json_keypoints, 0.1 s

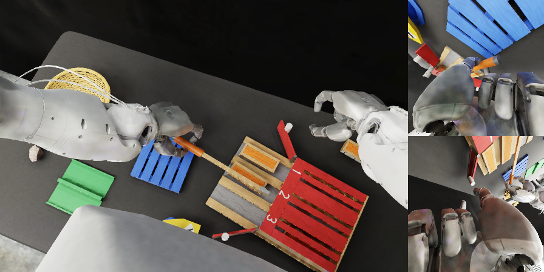R 576 -147 143, 0 35 -94, -100 0 -1, 35, tips -46 -74 196, -43 -119 194, -21 -78 98, -2 -81 93, 17 -87 81. L 446 118 53, -8 -25 -97, 98 -21 -3, 16, tips -41 87 192, -41 111 191, -19 78 100, 0 81 94, 19 84 83. Camera 197 -11 842, 34 12 -93, 34 -94 0
{"right": {"points": [575.9, -189.0, 254.9, 604.2, -146.8, 142.7, 548.7, -147.0, 142.4], "thumb": [-45.9, -74.4, 195.6], "index": [-43.3, -118.6, 194.4], "middle": [-21.2, -78.4, 97.9], "ring": [-2.4, -81.2, 92.6], "little": [17.0, -86.9, 81.4]}, "left": {"points": [455.6, 147.7, 168.8, 463.2, 114.3, 52.5, 428.4, 121.7, 53.5], "thumb": [-41.4, 87.1, 191.8], "index": [-41.0, 110.9, 191.2], "middle": [-18.8, 78.3, 100.3], "ring": [-0.3, 81.5, 93.9], "little": [19.3, 84.1, 82.7]}}

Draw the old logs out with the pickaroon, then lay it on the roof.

{"right": {"points": [575.9, -189.2, 254.8, 605.4, -147.0, 142.7, 547.6, -147.1, 142.3], "thumb": [-45.8, -74.6, 195.6], "index": [-43.1, -118.1, 194.2]}, "left": {"points": [428.2, 154.5, 191.1, 428.9, 122.5, 75.0, 409.3, 126.6, 75.4], "thumb": [-41.5, 86.8, 192.0], "index": [-40.9, 110.7, 191.2]}}
